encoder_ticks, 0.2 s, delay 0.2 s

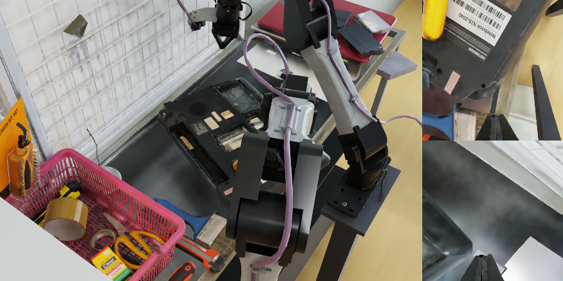R joints -18 138 133 -77 -2 -50, 476 -377 124, 14 -1 -99, 53 -84 9, 0. L joints -68 92 67 -54 -10 15, 147 -59 126, 23 -11 -97, -96 -15 -21, 0. Camera -117 488 875, 40 -55 -73, -81 -58 -1
1847,3616,3561,1169,2029,1478,0,1271,3094,2810,1434,1937,2213,0

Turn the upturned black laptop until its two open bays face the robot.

1846,3611,3551,1175,2031,1479,0,1269,3087,2805,1418,1927,2207,0
